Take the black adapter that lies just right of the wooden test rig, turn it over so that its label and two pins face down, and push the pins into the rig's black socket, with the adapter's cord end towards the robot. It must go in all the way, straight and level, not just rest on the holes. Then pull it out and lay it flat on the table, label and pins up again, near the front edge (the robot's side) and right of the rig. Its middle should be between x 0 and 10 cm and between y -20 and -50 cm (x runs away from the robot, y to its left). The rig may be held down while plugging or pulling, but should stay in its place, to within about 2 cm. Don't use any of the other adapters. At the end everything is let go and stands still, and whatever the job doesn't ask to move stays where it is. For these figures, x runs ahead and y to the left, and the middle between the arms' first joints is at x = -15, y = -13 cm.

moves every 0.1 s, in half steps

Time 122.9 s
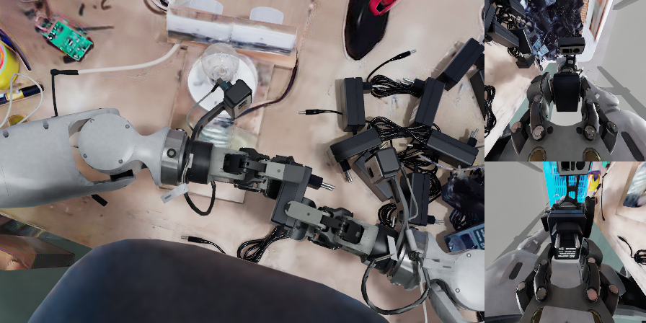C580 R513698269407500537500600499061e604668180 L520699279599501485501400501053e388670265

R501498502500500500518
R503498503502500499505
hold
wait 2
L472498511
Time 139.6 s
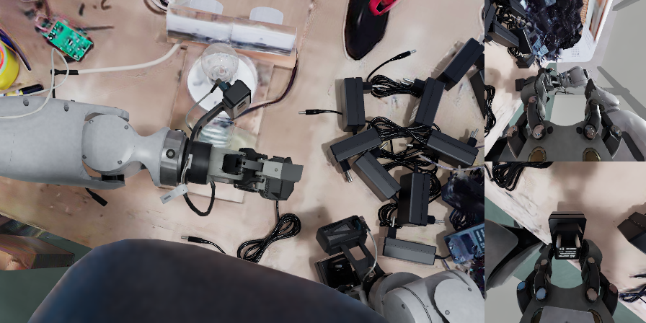C580 R540745240475597504591522535052e606664180 L520699279599501485501400501072e396649284

R491512506504486468490
R491510504502486469490 Le495508493
R489504505501490482490 Le495510493
R489504505503492490490
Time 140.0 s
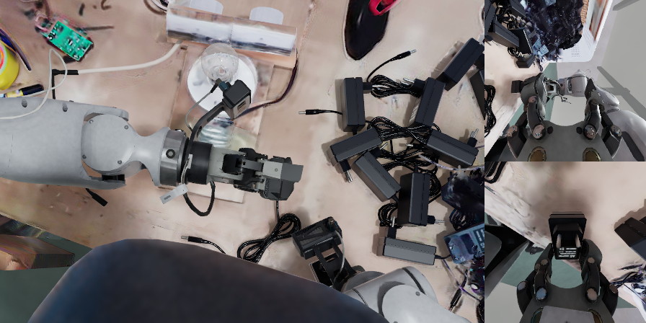C580 R539747240492600504590505543052e602671187 L520699279599501485501400501072e395650284

R500510504503494486490
R498512501500496489490e499500530
R494510502e504492526
R503506507
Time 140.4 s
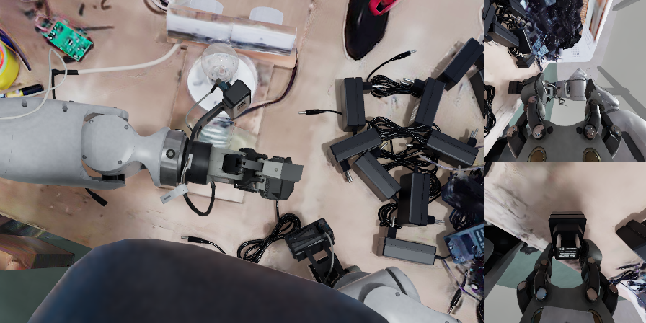C580 R539749240498600504589500545052e602671191 L520699279599501485501400501072e395650284

R502502506
hold
hold
R501500502502500499520
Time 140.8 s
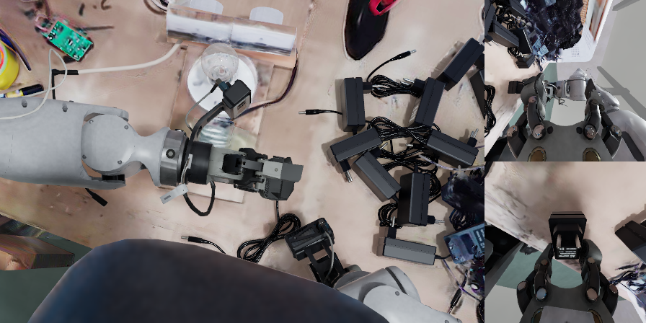C580 R539750240498600504589500545053e602671191 L520699279599501485501400501072e395650284

R501500502502500499520
R501500502500500500518
R501500502500500500505
hold
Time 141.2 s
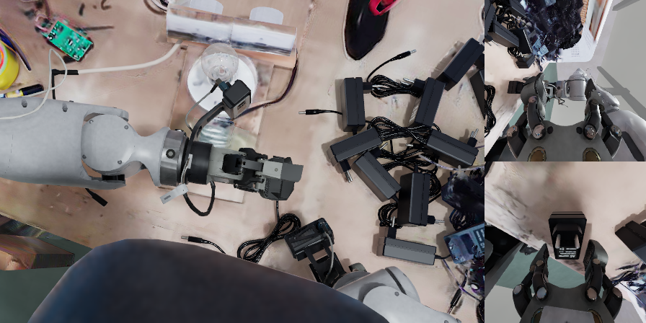C580 R539750240498600504589500545071e602671191 L520699279599501485501400501072e395650284

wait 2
R501474502
R501448502
R502422506
R504410509
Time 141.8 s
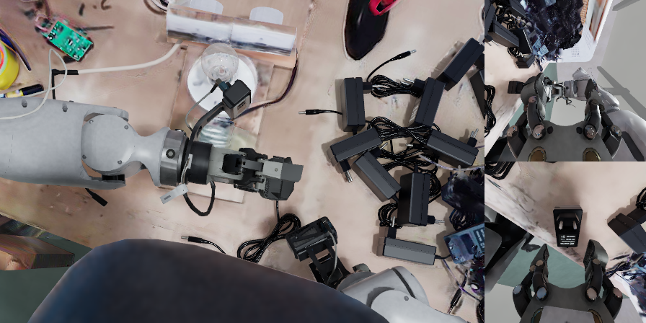C580 R539739240498600504589500545071e604668193 L520699279599501485501400501072e395650284

R505404517e526448533
R506404521e534424551
R512442519
R510478515
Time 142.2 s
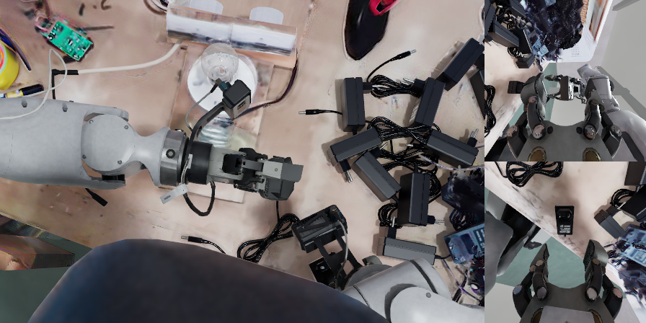C580 R540725243498600505589500545071e608659199 L520699279599501485501400501072e395650284

hold
hold
hold
hold
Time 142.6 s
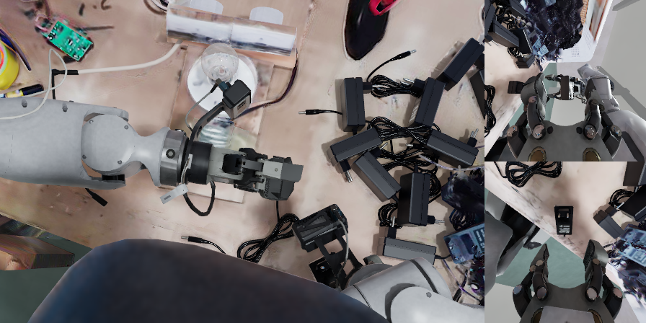C580 R540725243498600505589500545071e608658199 L520699279599501485501400501072e395650284

hold
hold
hold
hold
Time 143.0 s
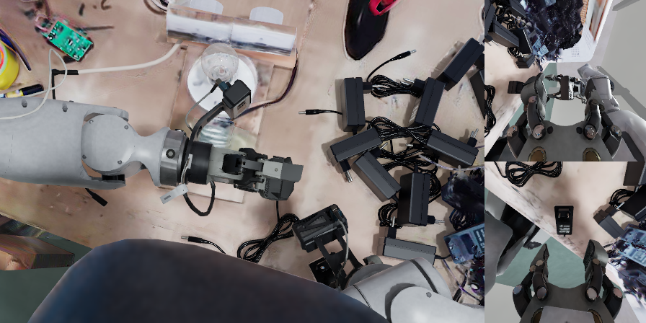C580 R540725243498600505589500545071e608658199 L520699279599501485501400501072e395650284

hold
hold
hold
hold
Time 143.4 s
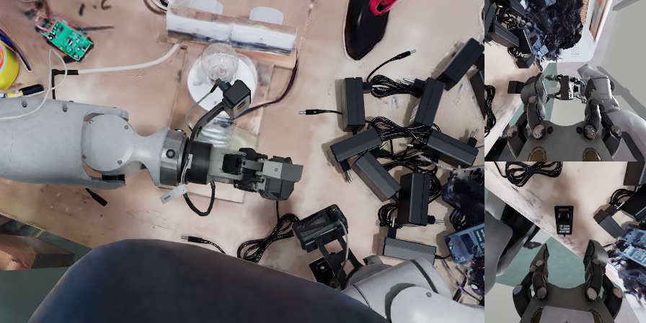C580 R540725243498600505589500545071e608658199 L520699279599501485501400501072e395650284

done
